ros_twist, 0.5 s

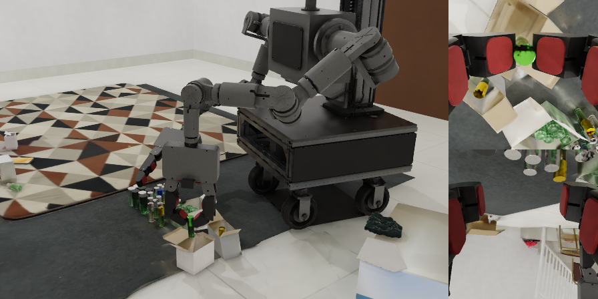R 586 -122 136, 61 63 -49, -74 67 -7, 106. L 543 250 138, 2 -4 -100, 84 -55 4, 2. Camera 941 1679 947, -32 -88 -34, -94 34 0

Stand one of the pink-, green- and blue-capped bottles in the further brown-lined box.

right_twist: {linear: {x: 0.000, y: 0.000, z: 0.000}, angular: {x: 0.00, y: 0.00, z: 0.00}}
right_gripper: {position: 0.106}
left_twist: {linear: {x: 0.002, y: 0.008, z: -0.056}, angular: {x: 0.02, y: -0.02, z: 0.00}}
left_gripper: {position: 0.000}
